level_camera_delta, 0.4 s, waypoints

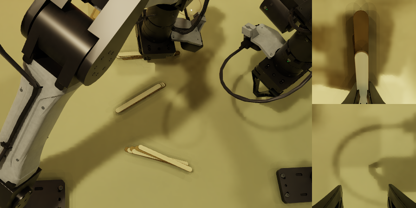R 361 638 344, 1 100 -1, 76 0 64, 48. L 126 698 425, 1 100 1, 16 1 -99, 9. Camera 711, 19 90 40, 98 -20 0

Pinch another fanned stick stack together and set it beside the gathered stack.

R500500500500500500501 L484466489497493502497
